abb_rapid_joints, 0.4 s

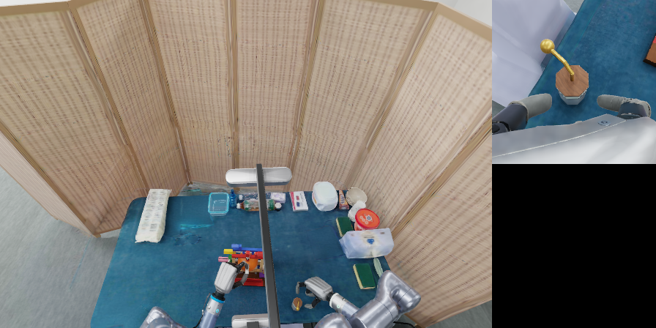R joints 30 -72 -23 -95 -92 70 8, 221 -234 62, -29 63 -72, 91 42 1, 50, tips -14 92 127, -23 139 135, -28 81 85, -45 83 78, -63 85 72. L joints -31 -119 5 -75 94 103 19, 303 3 193, 29 -90 -33, 67 -5 74, 13, tips -6 95 114, 14 113 144, 16 84 79, 34 90 74, 51 88 66. Camera -97 30 1247, 69 -3 -72, -4 -100 0
T_ROB_R: MoveAbsJ [29.6,-72.1,-23.4,-95.1,-92.0,70.1,7.7], vmax, fine, tool0;
T_ROB_R: g_MoveTo 50.2;
T_ROB_R: Set_thumb [-13.9,92.2,126.8];
T_ROB_R: Set_index [-23.2,138.5,135.0];
T_ROB_R: Set_middle [-28.2,81.5,85.3];
T_ROB_R: Set_ring [-45.1,82.5,77.8];
T_ROB_R: Set_little [-63.1,85.3,72.5];
T_ROB_L: MoveAbsJ [-31.3,-119.2,4.5,-74.7,94.5,102.9,18.5], vmax, fine, tool0;
T_ROB_L: g_MoveTo 13.0;
T_ROB_L: Set_thumb [-6.0,94.8,114.0];
T_ROB_L: Set_index [14.4,113.4,143.7];
T_ROB_L: Set_middle [16.3,84.2,79.4];
T_ROB_L: Set_ring [34.2,89.6,73.7];
T_ROB_L: Set_little [51.5,87.6,66.3];

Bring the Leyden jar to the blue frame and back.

T_ROB_R: MoveAbsJ [29.1,-73.7,-23.4,-94.1,-91.9,70.1,7.6], vmax, fine, tool0;
T_ROB_R: g_MoveTo 57.0;
T_ROB_R: Set_thumb [-13.7,92.7,126.2];
T_ROB_R: Set_index [-23.2,137.8,135.0];
T_ROB_R: Set_little [-63.2,85.3,72.5];
T_ROB_L: MoveAbsJ [-31.3,-119.2,4.5,-74.6,94.5,102.9,18.5], vmax, fine, tool0;
T_ROB_L: g_MoveTo 0.0;
T_ROB_L: Set_thumb [-5.9,94.7,114.3];
T_ROB_L: Set_index [14.4,113.3,143.7];
